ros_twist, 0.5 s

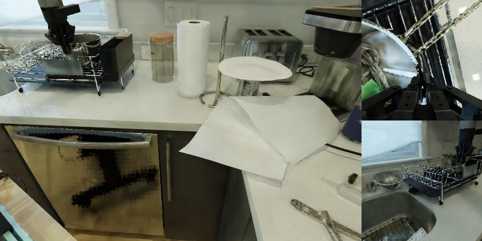R 518 251 174, 6 2 -100, -97 -24 -7, 5. Camera 69 -602 423, 68 47 -57, 57 -82 0

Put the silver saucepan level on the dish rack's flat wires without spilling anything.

twist: {linear: {x: -0.006, y: -0.002, z: 0.050}, angular: {x: 0.00, y: 0.00, z: 0.00}}
gripper: {position: 0.082}
